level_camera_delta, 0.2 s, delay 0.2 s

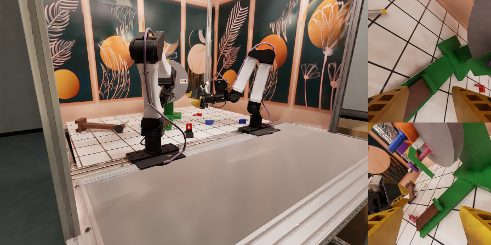R 42 181 1162, -95 12 29, 29 65 70, 70. L -127 197 1094, -31 62 72, 52 -52 68, 52. Camera 328, 0 26 96, 100 0 0

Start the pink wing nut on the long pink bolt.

R500500500500500500501 L489510482483487487499
